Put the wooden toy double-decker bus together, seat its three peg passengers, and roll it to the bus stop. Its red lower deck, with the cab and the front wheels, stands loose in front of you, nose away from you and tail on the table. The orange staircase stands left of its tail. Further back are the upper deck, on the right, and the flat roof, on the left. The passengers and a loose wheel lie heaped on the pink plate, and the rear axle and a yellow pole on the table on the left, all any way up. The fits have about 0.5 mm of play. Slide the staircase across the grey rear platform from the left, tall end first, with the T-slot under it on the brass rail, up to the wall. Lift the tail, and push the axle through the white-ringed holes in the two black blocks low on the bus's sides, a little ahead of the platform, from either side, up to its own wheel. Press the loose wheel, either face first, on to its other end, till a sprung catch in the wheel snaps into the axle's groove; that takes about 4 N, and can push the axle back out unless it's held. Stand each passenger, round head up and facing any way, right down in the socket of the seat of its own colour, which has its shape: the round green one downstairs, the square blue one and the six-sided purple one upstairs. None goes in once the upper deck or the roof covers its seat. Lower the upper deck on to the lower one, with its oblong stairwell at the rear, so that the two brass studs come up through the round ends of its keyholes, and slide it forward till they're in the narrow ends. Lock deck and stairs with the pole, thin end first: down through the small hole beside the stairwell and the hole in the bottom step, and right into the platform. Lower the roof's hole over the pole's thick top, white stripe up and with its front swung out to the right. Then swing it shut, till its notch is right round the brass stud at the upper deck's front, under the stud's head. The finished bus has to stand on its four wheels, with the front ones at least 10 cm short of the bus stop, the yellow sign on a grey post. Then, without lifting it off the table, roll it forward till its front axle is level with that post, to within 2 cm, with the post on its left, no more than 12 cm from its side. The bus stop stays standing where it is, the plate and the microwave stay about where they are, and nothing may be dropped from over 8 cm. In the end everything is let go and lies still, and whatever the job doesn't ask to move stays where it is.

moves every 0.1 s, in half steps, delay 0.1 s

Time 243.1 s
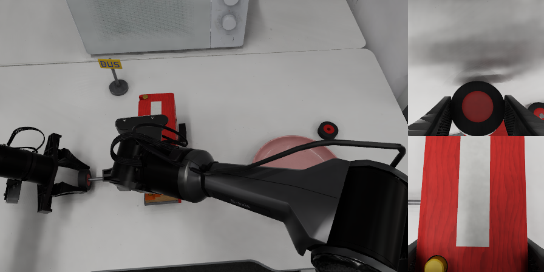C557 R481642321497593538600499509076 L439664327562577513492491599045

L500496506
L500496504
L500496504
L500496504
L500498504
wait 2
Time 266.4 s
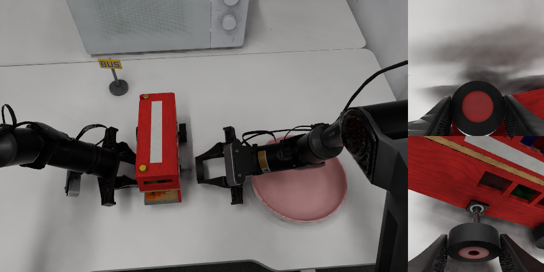C557 R500662334412547507491469595046 L468663331562578513491491599045

hold
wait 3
R494498500
R488500499
R486500499
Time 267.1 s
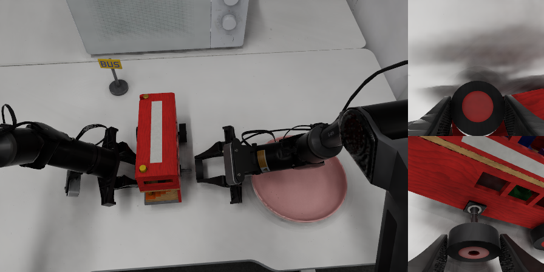C557 R499662334412547507491469595046 L468663331562578513491491599045

R488500499
R492500502
R494498504
R496498500
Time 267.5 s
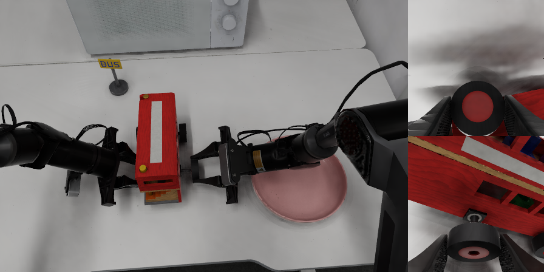C557 R497662334412547507491468594046 L468663331562578513491491599045

R498500498
R498502496
R498506496
R498506498
